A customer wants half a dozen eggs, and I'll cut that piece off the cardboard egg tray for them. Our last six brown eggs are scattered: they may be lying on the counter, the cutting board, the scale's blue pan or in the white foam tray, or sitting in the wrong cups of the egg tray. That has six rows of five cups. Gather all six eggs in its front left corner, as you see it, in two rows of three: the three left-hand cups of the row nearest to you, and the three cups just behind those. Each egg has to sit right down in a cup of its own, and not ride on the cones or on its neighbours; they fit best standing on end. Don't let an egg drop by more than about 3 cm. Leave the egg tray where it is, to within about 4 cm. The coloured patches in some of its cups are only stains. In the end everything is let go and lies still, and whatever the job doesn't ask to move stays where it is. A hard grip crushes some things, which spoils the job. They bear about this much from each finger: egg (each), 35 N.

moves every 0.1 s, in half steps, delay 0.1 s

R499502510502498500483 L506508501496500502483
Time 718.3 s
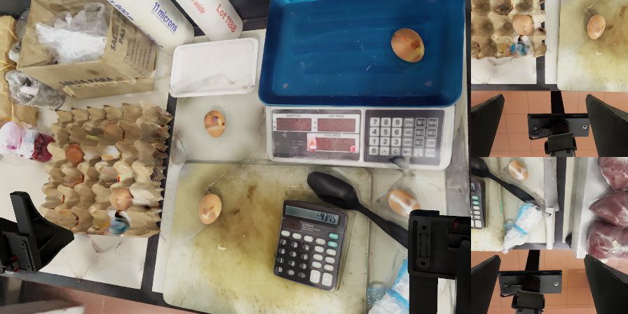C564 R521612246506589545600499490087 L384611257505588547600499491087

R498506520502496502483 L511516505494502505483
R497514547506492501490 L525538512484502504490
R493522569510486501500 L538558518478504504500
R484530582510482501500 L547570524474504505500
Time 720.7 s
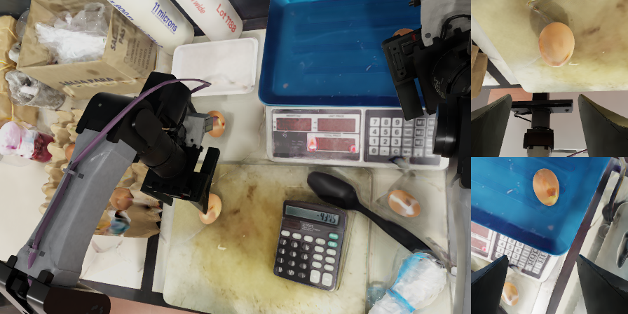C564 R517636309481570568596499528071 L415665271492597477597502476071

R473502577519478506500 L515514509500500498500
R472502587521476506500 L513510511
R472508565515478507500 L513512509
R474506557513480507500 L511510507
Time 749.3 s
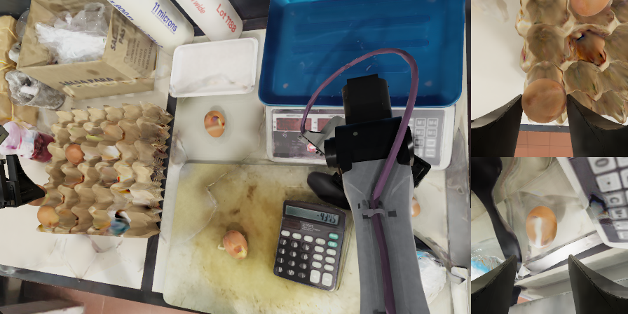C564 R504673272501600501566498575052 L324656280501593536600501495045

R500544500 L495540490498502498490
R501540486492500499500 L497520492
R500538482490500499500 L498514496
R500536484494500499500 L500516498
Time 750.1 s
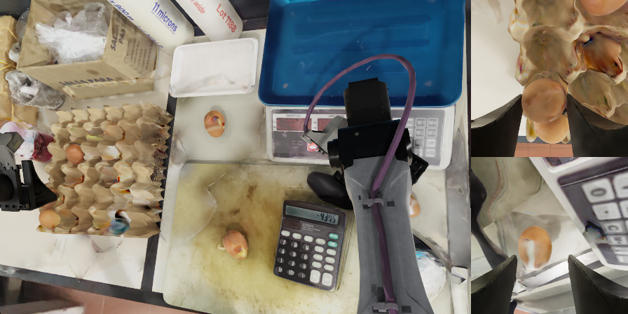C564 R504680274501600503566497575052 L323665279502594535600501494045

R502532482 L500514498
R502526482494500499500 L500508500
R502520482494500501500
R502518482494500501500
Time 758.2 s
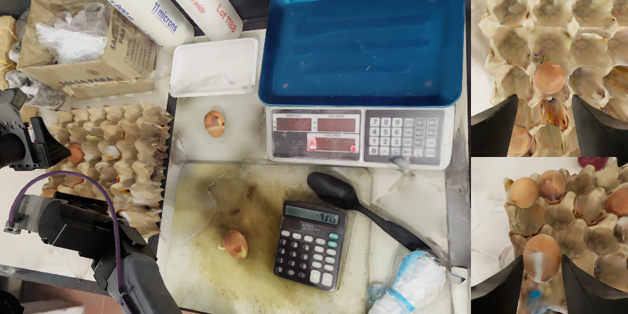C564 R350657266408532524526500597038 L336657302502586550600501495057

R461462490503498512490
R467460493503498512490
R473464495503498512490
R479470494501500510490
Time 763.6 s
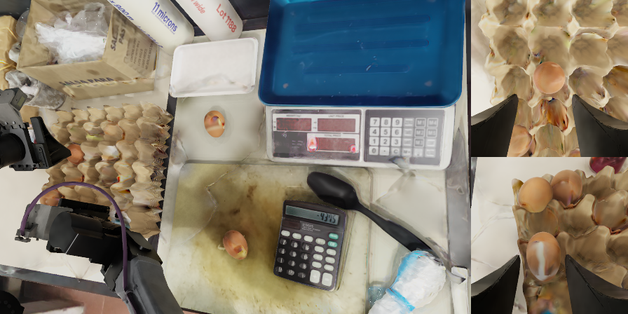C564 R346664263406526523524500597046 L336657302502586550600501495057

R496494504
R497466506502500504500
R495438507503500508500
R493428507503500510500
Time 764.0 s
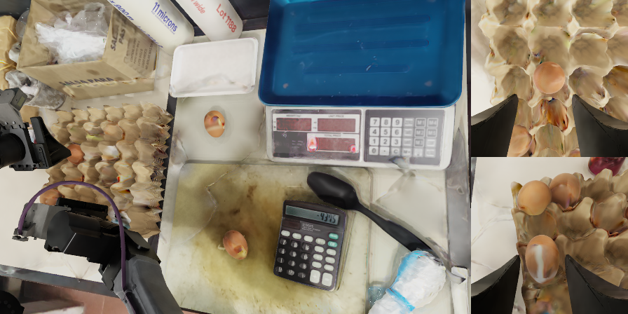C564 R345662264406526523524500597046 L336657302502586550600501495057

R508424503503502506500
R524424500500506502500
R554426495500512498500
R578416492500518500500
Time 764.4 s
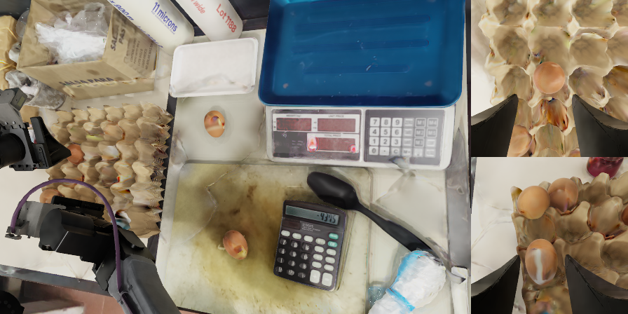C564 R347660264408529525526501597046 L336657302502586550600501495057

R584416492502520500500
R588428493502522500500
R592446491500522496500
R598460490495522494500
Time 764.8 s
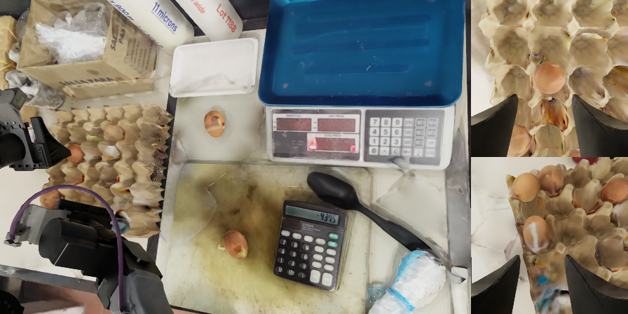C564 R360654262412534533535499594046 L336657302502586550600501495057

R578460494498518498500
R580460494496518498535
R587466487496520496535
R599468484493522495520
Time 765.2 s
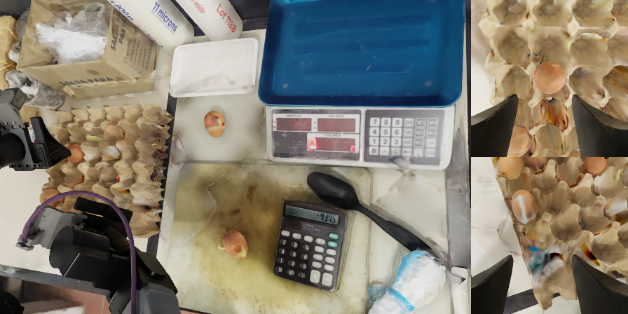C564 R372654261417539540543499590080 L336657302502586550600501495057

R579464488496518498500
R579464490496518498500
R587474485496518496500
R601482482493520495500
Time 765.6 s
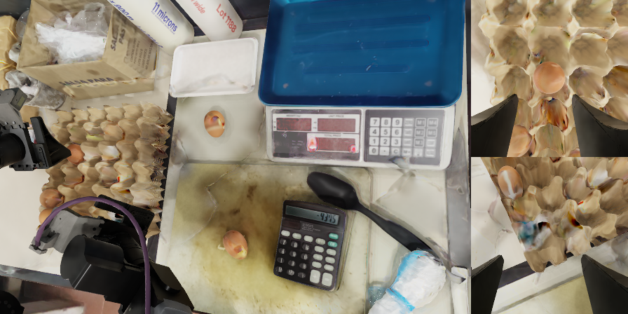C564 R384652259423544546550499586081 L336657302502586550600501495057

R581476486496518498500
R581472486496518498500
R587476483494518499500
R599478482494520497500
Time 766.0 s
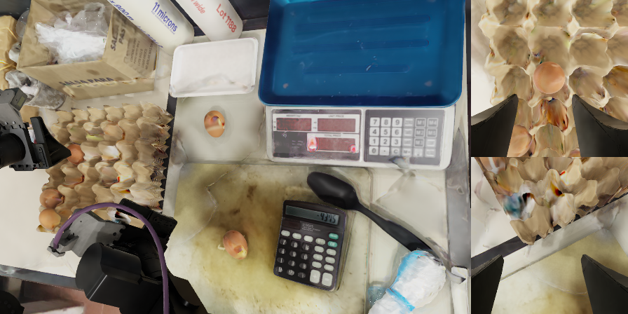C564 R396652258429549550557499582081 L336657302502586550600501495057

R579474486496518500500
R579474484496518500500
R587480481494518499500
R601482480494520497500
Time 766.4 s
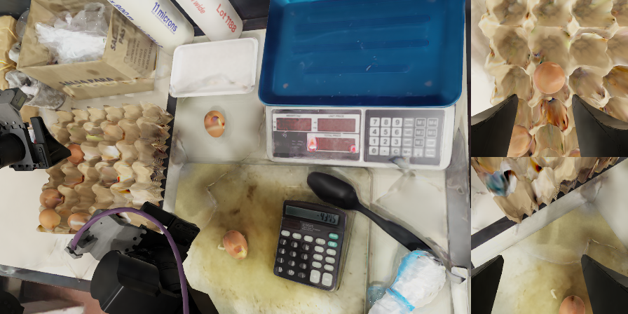C564 R409650256436554555564499577081 L336657302502586550600501495057

R579480486496518500500
R577480484496518500500
R584488480494518499500
R598490478492520497500
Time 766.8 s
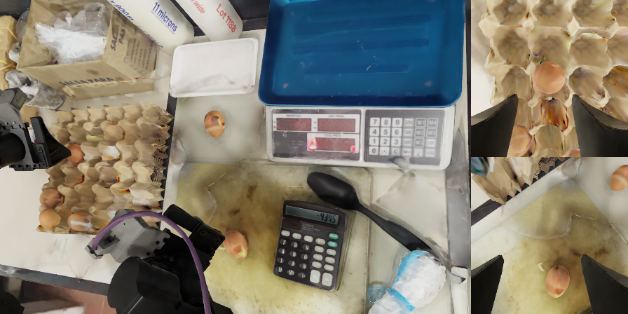C564 R421648255442557558570499571081 L336657302502586550600501495057

R577486482496516500500
R575484483496516500500
R584492480494518499500
R596494478492520497500
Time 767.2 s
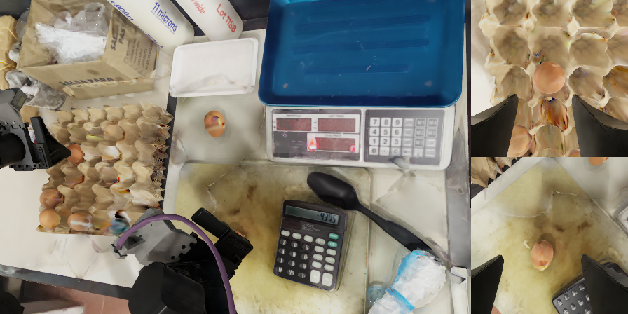C564 R434646253449561561576499565081 L336657302502586550600501495057

R575492483496516500500
R572492481496516500500
R582496476492516499500
R594496475490520497500
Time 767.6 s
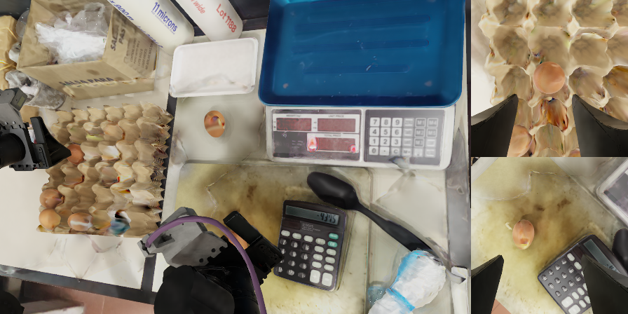C564 R446645252457565563582498557081 L336657302502586550600501495057

R570492481496514500500
R566496479496512500500
R576502474492514499500
R590504471490514499500
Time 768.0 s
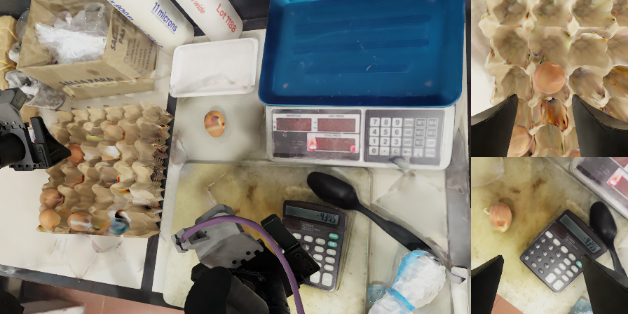C564 R460643251466569564588498548081 L336657302502586550600501495057

R566500475494510501500
R562502476494506501500 L502508504
R568508473492508499500 L503514506
R580506472492510499500 L505522508
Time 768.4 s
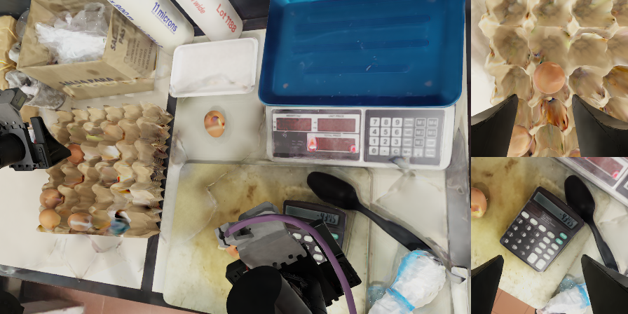C564 R473642249474572564592499539081 L336657302501586551600501495057

R558502476496506500500 L504524504498498498500
R550504477496502500500 L506536499
R544508478496502500500 L506546495496498496500
R544508478496502500500 L507552493494498497500
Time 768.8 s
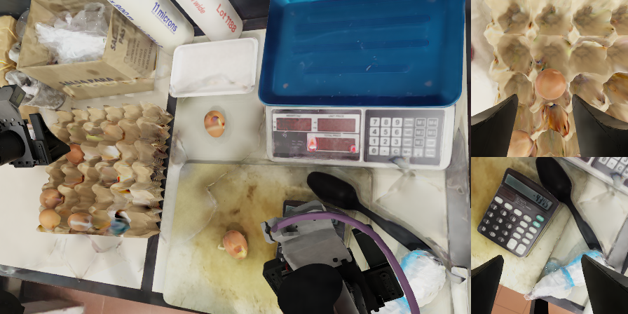C564 R484642247480575563595499531081 L335657305500584554600503495057

R534506479498500500500 L511554487489498495500
R526506479498498502500 L509546489492498497500
R516506482 L507548489492498497500
R510506483500496502500 L507552487492498497500
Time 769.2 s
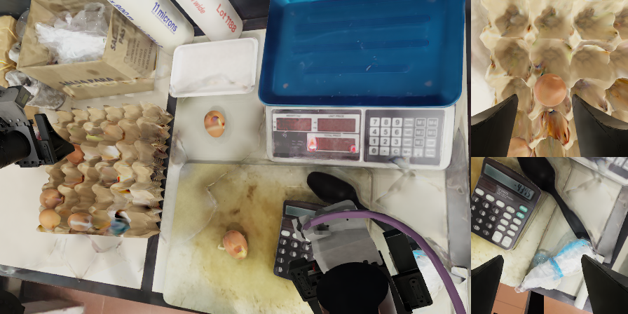C564 R490643247483576562596498528081 L336660304500584554600502496057

R506508483 L505552487492500497500
R506508483498498502500 L507552485492500497500
R506508481 L507552485492500497500
R506508483 L507554485490500497500
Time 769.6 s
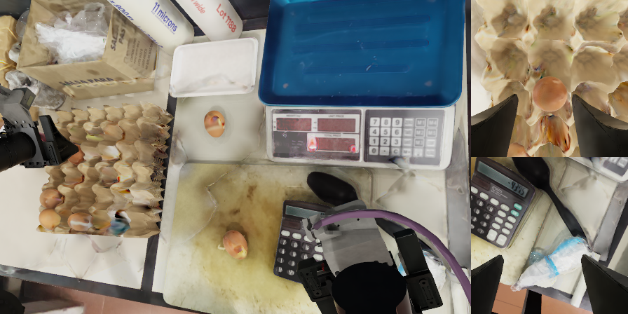C564 R492643246484577562596498527081 L336663305500584554600502496057

R502506484 L507546487492500497500
R498506484 L505542487492500497500
R494506484 L507542485490498497500
R494506484 L507540485490498497500
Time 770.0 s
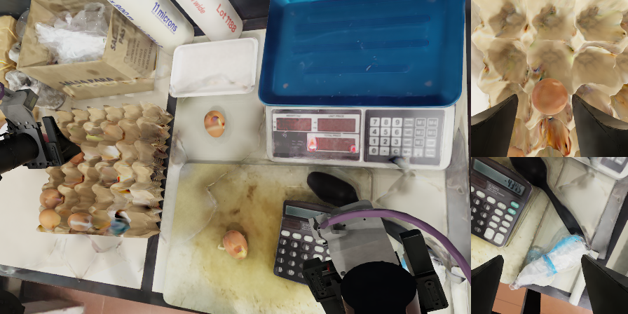C564 R493643246484577561596498527081 L336664305500584554600503496057

R494506484 L507540485490500497500
R494506484 L507540485490500497500
R495508486 L505534487492500497500
R497508492 L501520492
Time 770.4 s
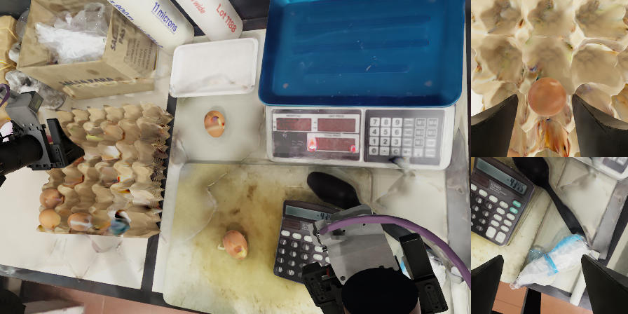C564 R493643245482576562596499528081 L337668303502586551600501496057

R500506496 L500506498
hold
hold
hold
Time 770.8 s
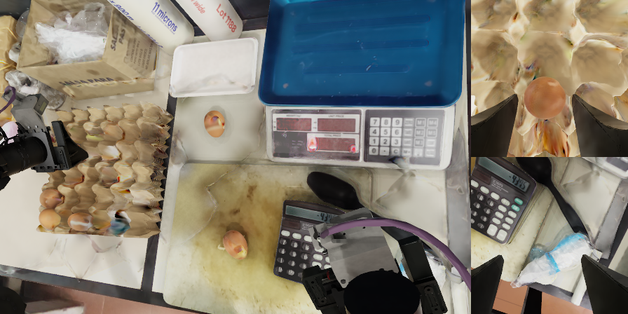C564 R493644244482577561596500529081 L337669303502587550600500496057

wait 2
L498498500502500502471
L498498500502500502471
L500500498500500500483
L500498496500498500488
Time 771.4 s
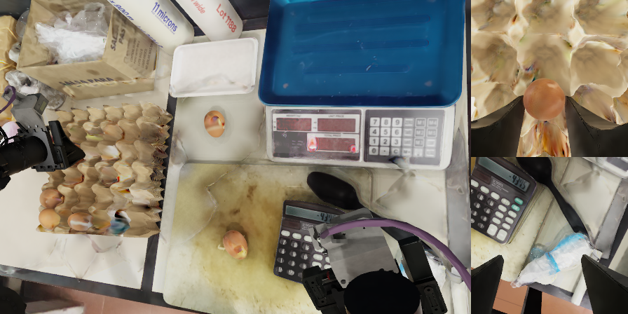C564 R493644244482577561596500529081 L337669303502586551600501496042

L500498496500500500488
L500498496500500500488
L496476502502500500490
L493454509506500499490
L493436509506500501490
L492422517510500503490
L490402523513500505490
